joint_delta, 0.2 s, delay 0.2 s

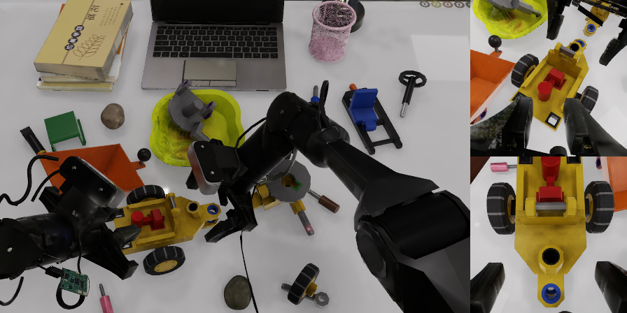R joints 20 129 -100 44 66 -102, 366 7 53, -23 62 -75, 94 33 -2, 84. L joints -25 84 -46 -27 23 39, 306 121 121, 52 -39 -76, -66 -74 -7, 27. Camera 6 -37 726, 56 -1 -83, -1 -100 0

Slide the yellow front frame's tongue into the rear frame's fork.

R489488497494513497499 L500500500500500502499
